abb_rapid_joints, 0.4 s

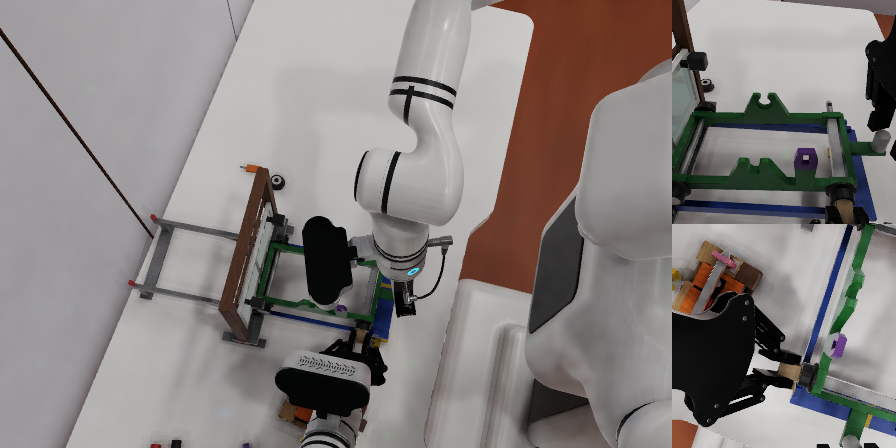R joints 93 102 25 80 92 -68 -114, 212 10 105, -10 0 -100, 40 -92 -4, 28. L joints -16 -85 -54 -81 -106 54 264, 248 79 69, 1 -75 -66, -100 -7 7, 13. Camera 227 260 949, 11 -36 -93, -96 -29 0
T_ROB_R: MoveAbsJ [93.0,101.8,24.7,80.0,92.4,-68.4,-113.6], vmax, fine, tool0;
T_ROB_R: g_MoveTo 28.0;
T_ROB_L: MoveAbsJ [-16.0,-85.2,-54.0,-81.2,-105.7,54.2,263.7], vmax, fine, tool0;
T_ROB_L: g_MoveTo 12.7;

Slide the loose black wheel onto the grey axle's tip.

T_ROB_R: MoveAbsJ [88.4,89.5,19.1,102.0,77.9,-62.8,-96.1], vmax, fine, tool0;
T_ROB_R: g_MoveTo 28.4;
T_ROB_L: MoveAbsJ [-16.0,-85.3,-54.0,-81.1,-105.8,54.3,263.9], vmax, fine, tool0;
T_ROB_L: g_MoveTo 0.0;
